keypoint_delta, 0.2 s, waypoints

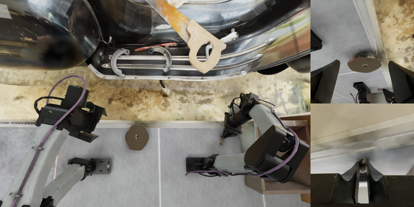R 380 813 -2, -7 95 -29, 94 -3 -33, 12. L -211 688 39, 0 100 0, 34 0 94, 87. Camera 824, 4 98 19, 100 -4 0

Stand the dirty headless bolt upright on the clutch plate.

R500465499511499493488500501 L500500500502499504498499496
